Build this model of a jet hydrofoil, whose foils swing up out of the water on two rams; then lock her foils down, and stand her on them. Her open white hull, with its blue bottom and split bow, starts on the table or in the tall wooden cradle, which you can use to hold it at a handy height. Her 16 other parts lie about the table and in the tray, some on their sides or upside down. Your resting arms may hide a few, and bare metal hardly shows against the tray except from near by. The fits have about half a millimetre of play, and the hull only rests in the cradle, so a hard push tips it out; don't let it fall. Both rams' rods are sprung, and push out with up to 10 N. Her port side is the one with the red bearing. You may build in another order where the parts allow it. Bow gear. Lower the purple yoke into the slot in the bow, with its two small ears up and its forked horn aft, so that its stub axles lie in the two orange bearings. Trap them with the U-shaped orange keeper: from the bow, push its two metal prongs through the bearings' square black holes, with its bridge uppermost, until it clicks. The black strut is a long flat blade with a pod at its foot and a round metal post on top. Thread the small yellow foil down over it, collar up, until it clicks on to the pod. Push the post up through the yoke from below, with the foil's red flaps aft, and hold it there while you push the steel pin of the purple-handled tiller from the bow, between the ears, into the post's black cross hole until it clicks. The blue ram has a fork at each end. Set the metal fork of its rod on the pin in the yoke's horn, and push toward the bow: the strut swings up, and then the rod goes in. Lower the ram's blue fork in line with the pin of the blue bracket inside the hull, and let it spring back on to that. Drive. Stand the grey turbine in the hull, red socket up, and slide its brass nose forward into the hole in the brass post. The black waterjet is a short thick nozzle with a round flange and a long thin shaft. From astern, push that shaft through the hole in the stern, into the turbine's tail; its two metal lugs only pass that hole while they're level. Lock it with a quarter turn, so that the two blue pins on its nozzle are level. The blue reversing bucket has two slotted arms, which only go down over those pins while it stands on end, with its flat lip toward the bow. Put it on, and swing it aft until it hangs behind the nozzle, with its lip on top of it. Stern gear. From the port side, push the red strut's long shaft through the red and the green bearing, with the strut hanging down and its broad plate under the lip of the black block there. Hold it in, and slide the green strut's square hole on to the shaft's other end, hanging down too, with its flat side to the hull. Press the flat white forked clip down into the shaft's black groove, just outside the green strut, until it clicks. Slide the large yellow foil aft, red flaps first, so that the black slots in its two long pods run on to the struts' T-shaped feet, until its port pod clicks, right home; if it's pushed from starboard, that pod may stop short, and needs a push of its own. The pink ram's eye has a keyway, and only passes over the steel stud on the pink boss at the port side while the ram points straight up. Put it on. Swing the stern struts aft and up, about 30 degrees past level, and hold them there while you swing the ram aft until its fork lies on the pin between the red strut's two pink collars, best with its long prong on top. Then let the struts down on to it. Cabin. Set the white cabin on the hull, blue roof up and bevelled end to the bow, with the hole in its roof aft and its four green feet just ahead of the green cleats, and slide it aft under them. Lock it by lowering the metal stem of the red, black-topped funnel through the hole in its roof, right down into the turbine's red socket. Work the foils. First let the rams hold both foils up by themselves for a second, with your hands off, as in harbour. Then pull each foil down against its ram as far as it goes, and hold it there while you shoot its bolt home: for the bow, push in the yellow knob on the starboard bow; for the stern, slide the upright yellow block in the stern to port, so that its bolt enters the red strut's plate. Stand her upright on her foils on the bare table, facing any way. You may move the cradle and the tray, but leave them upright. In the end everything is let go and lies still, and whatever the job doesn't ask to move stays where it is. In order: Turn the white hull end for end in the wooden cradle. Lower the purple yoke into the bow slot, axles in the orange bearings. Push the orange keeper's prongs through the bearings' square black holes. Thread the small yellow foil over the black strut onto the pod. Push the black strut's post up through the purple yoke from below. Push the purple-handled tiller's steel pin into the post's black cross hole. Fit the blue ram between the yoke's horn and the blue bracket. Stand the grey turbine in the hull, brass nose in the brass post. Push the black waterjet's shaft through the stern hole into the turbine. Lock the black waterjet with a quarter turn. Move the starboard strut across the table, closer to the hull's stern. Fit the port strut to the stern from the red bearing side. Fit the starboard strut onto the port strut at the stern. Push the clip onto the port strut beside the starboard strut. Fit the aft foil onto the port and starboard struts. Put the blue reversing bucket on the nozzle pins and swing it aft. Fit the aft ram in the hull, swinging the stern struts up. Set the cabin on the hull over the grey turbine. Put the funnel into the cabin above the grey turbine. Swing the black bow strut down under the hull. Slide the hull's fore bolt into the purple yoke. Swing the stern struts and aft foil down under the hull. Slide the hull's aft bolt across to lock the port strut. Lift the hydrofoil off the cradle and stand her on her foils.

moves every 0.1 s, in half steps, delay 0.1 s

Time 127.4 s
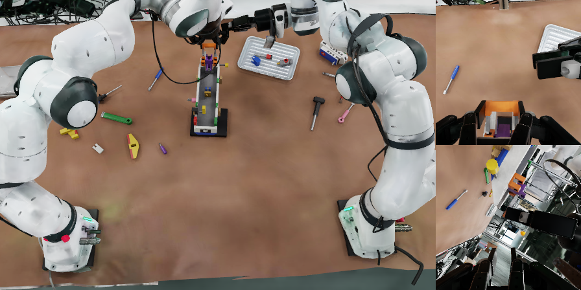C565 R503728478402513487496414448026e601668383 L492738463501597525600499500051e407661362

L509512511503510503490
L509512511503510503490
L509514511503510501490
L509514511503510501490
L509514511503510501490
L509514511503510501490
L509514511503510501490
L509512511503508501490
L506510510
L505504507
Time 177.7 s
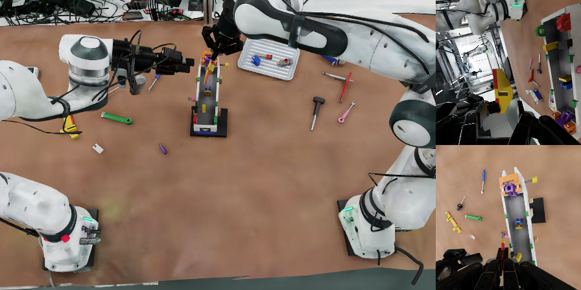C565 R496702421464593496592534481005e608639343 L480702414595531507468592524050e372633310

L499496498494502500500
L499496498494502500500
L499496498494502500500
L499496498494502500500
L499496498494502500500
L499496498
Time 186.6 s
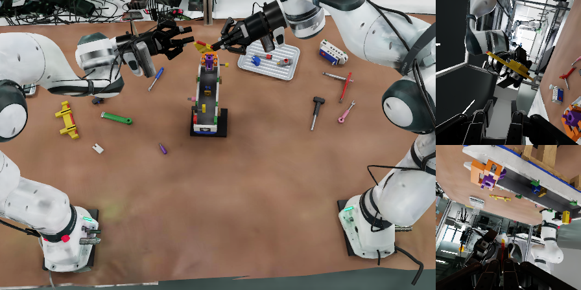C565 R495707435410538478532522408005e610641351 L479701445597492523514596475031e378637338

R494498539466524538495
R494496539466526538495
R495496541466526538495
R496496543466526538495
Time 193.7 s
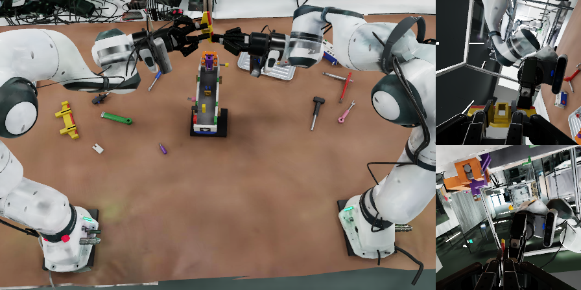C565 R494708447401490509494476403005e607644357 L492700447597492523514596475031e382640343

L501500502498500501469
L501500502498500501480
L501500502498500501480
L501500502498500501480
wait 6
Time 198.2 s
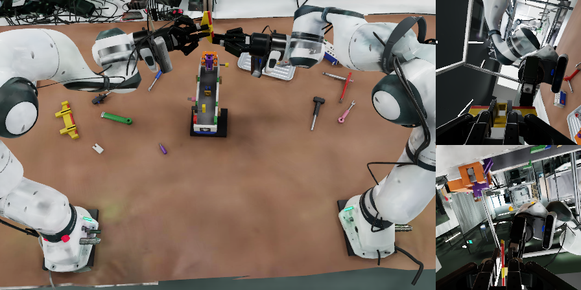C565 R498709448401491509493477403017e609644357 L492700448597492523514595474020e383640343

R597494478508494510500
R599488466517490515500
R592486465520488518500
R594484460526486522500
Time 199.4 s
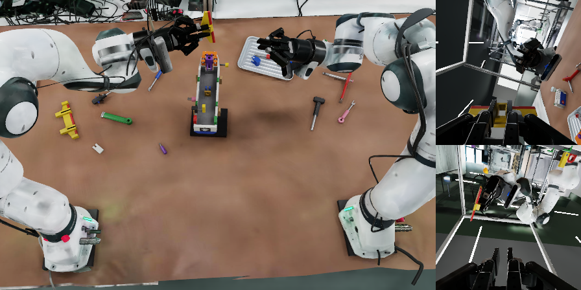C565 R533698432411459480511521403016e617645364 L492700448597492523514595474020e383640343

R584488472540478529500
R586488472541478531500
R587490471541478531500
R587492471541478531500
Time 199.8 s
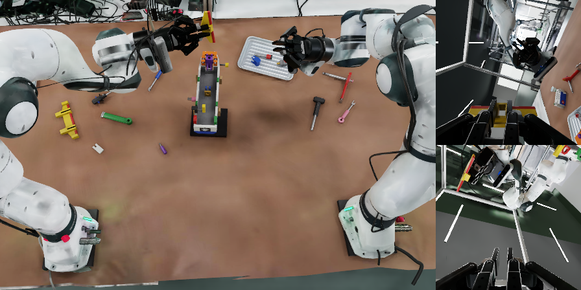C565 R544694426421452463515544411016e617649370 L492700448597492523514595474020e383640343

R587492471543478530500
R588496473542478528500
R589498475542478528500
R591520489540478529500
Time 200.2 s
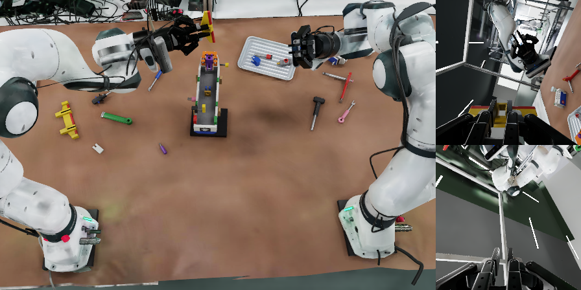C565 R555691420433450446513564425016e618652375 L492700448597492523514595474020e383640343

R592542503541478531500
R591560517541476531500
R592572523539476532500
R592574525539474532500
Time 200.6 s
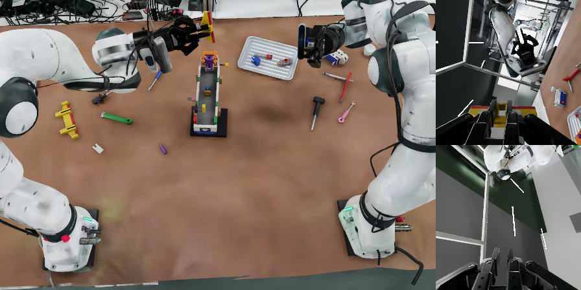C565 R566693417445455430508581442016e618658381 L492700448597492523514595474020e383640343

R592572525539474532500
R592568525539474532500
R595566526539474532500
R597562525539474532500
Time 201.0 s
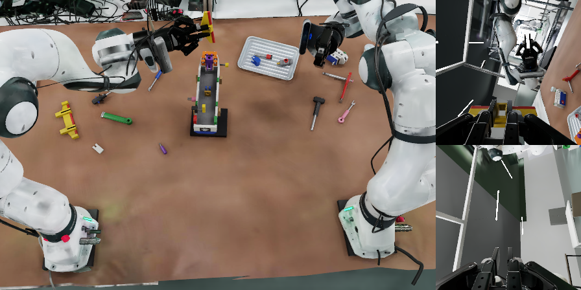C565 R577703419459464416498592461016e619668390 L492700448597492523514595474020e383640343

R597562525539476532500
R595562526539476532500
R595560526539476532500
R595560526539476532500
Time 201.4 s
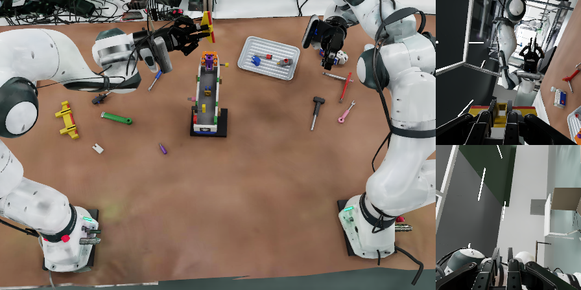C565 R589711420473479406486597482016e621676395 L492700448597492523514595474020e383640343

R592560525539478532500
R590562526539480532500
R588564525538482530500
R585564524538482530500
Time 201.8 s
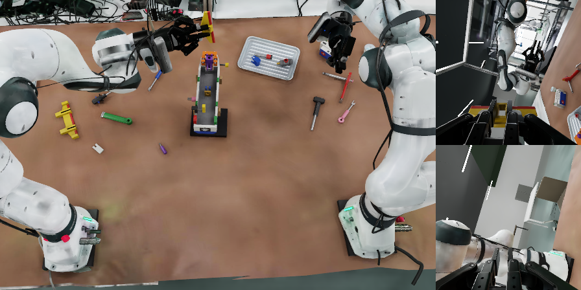C565 R601719422486496401471596500016e624678397 L492700448597492523514595474020e383640343

R584562522538482530500
R561566529539484532500
R540568535539484532500
R523570540541484531500
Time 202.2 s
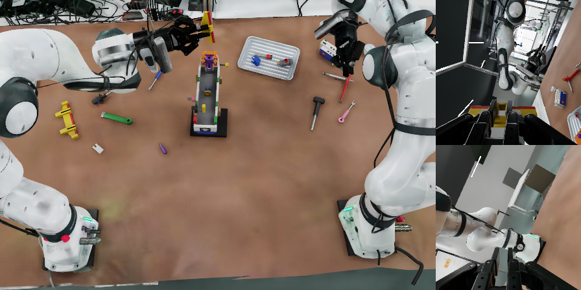C565 R610729426495515401455588516016e626678397 L492700448597492523514595474020e383640343

R517572543540482529500
R516574543538482530500e518480491
R517574541538482530500e521474487
R518574538536482531500
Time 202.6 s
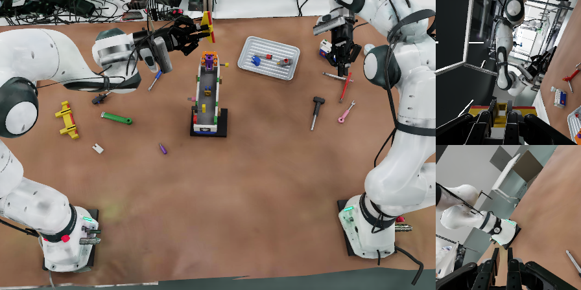C565 R610741434499537407439574530016e626676396 L492700448597492523514595474020e383640343

R521574535536482531500
R524572531535482529500
R523572530537482528500
R522572528537482528500
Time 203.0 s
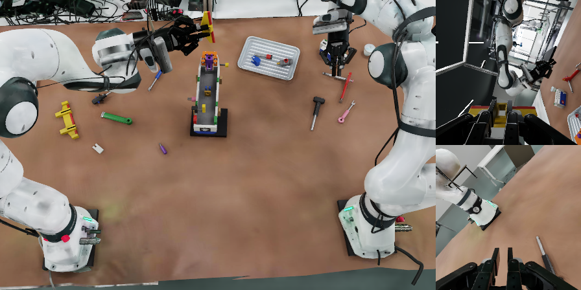C565 R610753443500556417425555537016e628673394 L492700448597492523514595474020e383640343

R521572526537482528500
R522572523535482529500
R524572521535482529500
R524574521535482529500
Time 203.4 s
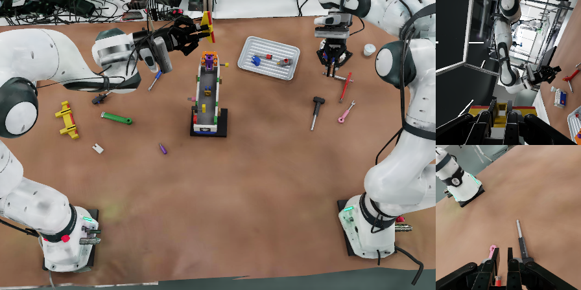C565 R609764451496572431414533540016e629668391 L492700448597492523514595474020e383640343

R524574521537482528500
R519572516535482527500
R517564510531484524500
R514554503524488522500e547476479
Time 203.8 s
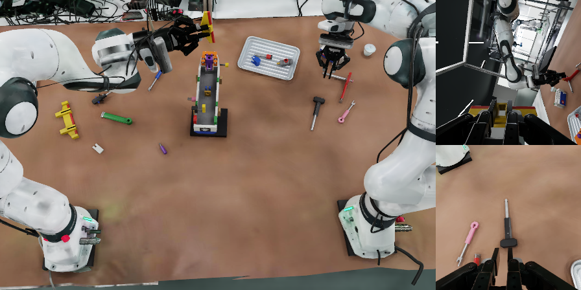C565 R610776458490584447407512536016e633664388 L492700448597492523514595474020e383640343

R512534493515492516500e547482483
R512528482508496510500
R516526476
R515526474
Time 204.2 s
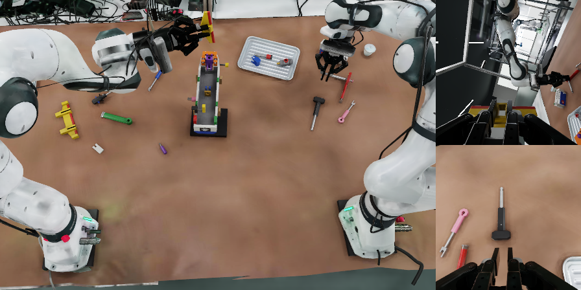C565 R609782460485587454406501533016e637663387 L492700448597492523514595474020e383640343

R515524472
R515522474e534496493
R516522476500498500500e538498493
R515522479
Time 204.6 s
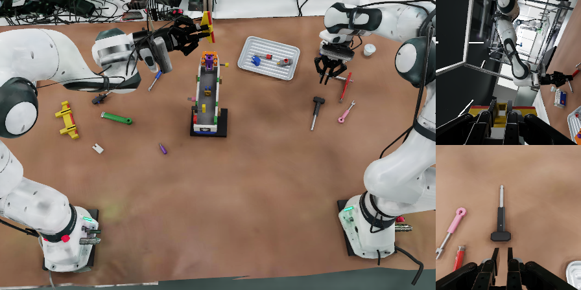C565 R609785458485588455405500531016e638663387 L492700448597492523514595474020e383640343

R516526481
R517524484
R514520486e528506499
R513516488e526506500
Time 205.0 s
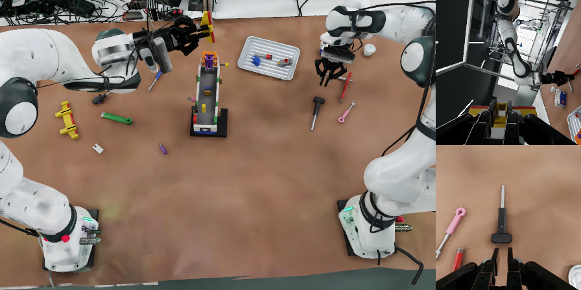C565 R609786456484588455405498530016e641662386 L492700448597492523514595474020e383640343

R511514491
R512514493
R515516494498506496500
R512516493498506496500
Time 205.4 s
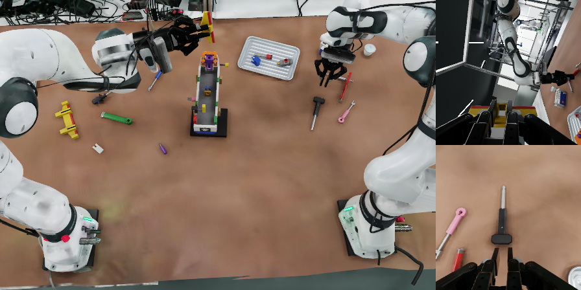C565 R609786456484588455404498530016e642662386 L492700448597492523514595474020e383640343

R510516494
R509512494
R509510494
R507510495
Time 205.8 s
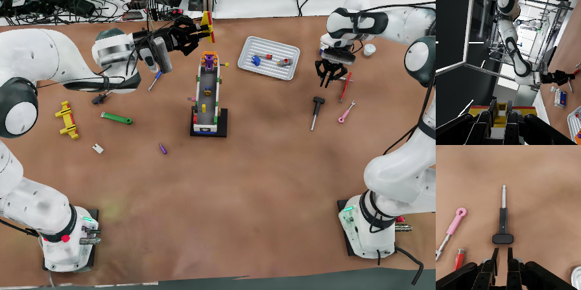C565 R610787456484588455405498530016e643662386 L492700448597492523514595474020e383640343

R509510494
R509510494
R509510496
R509510496
R509510496
R509510496
R509510496
R507508495
R503506497
R501504497
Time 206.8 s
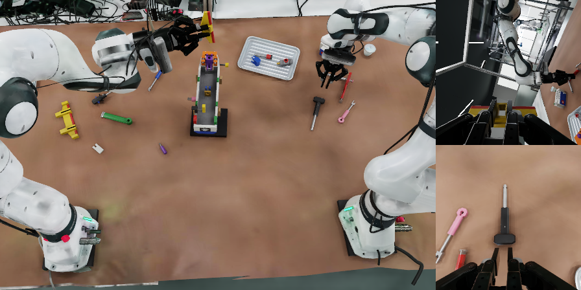C565 R611788455485588455405499532016e644663386 L492700448597492523514595474020e383640343

hold
hold
hold
R495518489500500500540
R493538477500500500540
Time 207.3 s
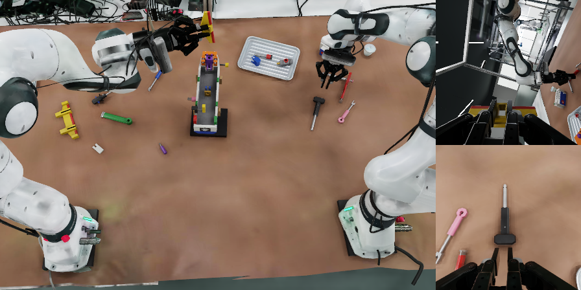C565 R611788455484588455405499532017e644663386 L492700448597492523514595474020e383640343

R493536477500500500540
R493540473498500501540
R495538476498500501533e522514506
R495534478500500500521e526514507
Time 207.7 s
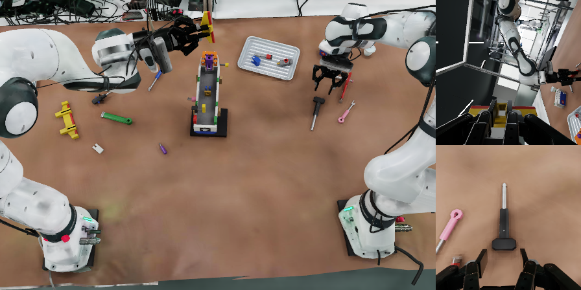C565 R610794452484588455405499532061e644664387 L492700448597492523514595474020e383640343

R494532481500500500509
R496528484
R499524487
R498520490
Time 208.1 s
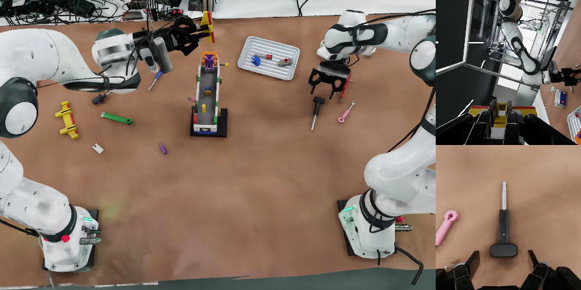C565 R609799449484588455405499532076e647665388 L492700448597492523514595474020e383640343

R498518490e517512504
R498516490e521512504
R497518488
R499514492
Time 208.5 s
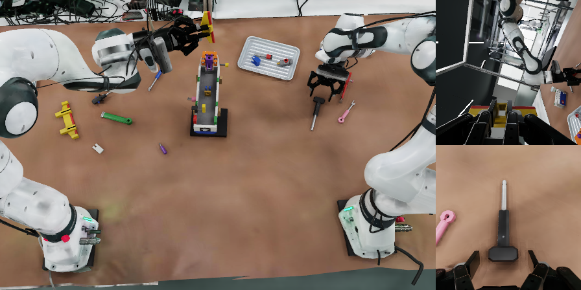C565 R608801448485588455405500531076e649667388 L492700448597492523514595474020e383640343

R501510493
R500506496
hold
hold
